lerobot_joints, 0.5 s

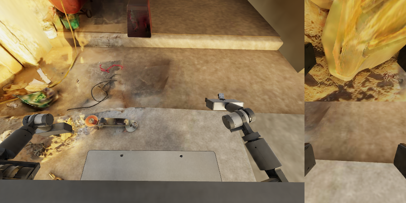R joints 111 -91 73 76 -10 -52 -158, 614 -387 223, 72 0 -70, 0 -100 0, 86. L joints -100 -73 95 -55 -18 56 -5, 462 592 28, 16 3 -99, 18 -98 0, 86. Torso joints 61. Base. Camera 150 -2 895, 56 0 -83, 1 -100 0
{"right_j1.pos": 110.9, "right_j2.pos": -91.0, "right_j3.pos": 72.7, "right_j4.pos": 75.8, "right_j5.pos": -10.5, "right_j6.pos": -52.5, "right_j7.pos": -158.3, "right_grip.pos": 100, "left_j1.pos": -100.0, "left_j2.pos": -73.3, "left_j3.pos": 94.6, "left_j4.pos": -55.3, "left_j5.pos": -17.8, "left_j6.pos": 56.1, "left_j7.pos": -4.7, "left_grip.pos": 100, "t1.pos": 61.2, "forward.pos": 0.0, "left.pos": 0.0, "turn_left.pos": 0.0}

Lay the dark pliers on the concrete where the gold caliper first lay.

{"right_j1.pos": 110.9, "right_j2.pos": -91.0, "right_j3.pos": 72.7, "right_j4.pos": 75.8, "right_j5.pos": -10.5, "right_j6.pos": -52.5, "right_j7.pos": -158.2, "right_grip.pos": 100, "left_j1.pos": -82.8, "left_j2.pos": -75.2, "left_j3.pos": 85.5, "left_j4.pos": -90.5, "left_j5.pos": -13.3, "left_j6.pos": 76.7, "left_j7.pos": -17.6, "left_grip.pos": 93, "t1.pos": 61.2, "forward.pos": 0.0, "left.pos": 0.0, "turn_left.pos": 0.0}
